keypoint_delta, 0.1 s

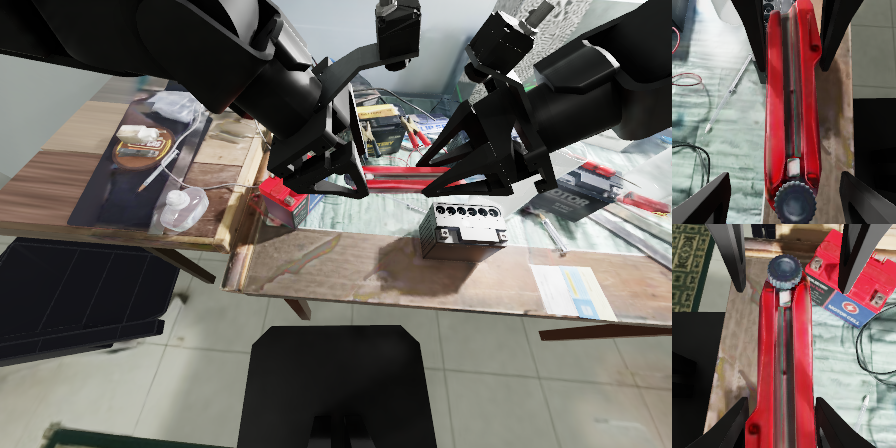R 112 197 173, -68 73 0, -1 -1 100, 35. L 28 193 179, 64 77 0, 0 0 -100, 59. Base. Camera 399, 2 87 49, 100 -2 0

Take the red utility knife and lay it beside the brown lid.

R500500500500500535500500465 L506503499501499496501499505 B500500500
